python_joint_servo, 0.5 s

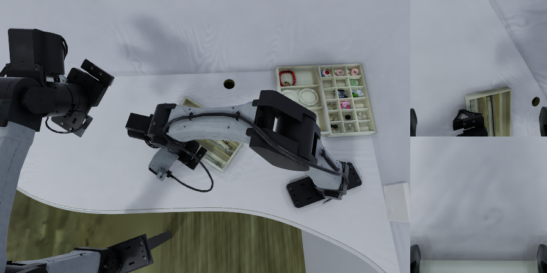R joints 57 126 95 -59 0 -70, 227 35 18, -1 -1 -100, 80 59 -1, 97. L joints -23 93 96 -68 0 -59, 348 168 240, 39 -16 -91, 52 -77 36, 98. Camera 32 -5 749, 28 -5 -96, -33 -94 -5
right.servo_j([0.989, 2.204, 1.657, -1.037, -0.001, -1.219])
right.gripper.move(0.097)
left.servo_j([-0.396, 1.616, 1.668, -1.184, -0.005, -1.030])
left.gripper.move(0.098)

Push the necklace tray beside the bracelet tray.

right.servo_j([0.811, 2.136, 1.605, -1.012, 0.010, -1.121])
right.gripper.move(0.098)
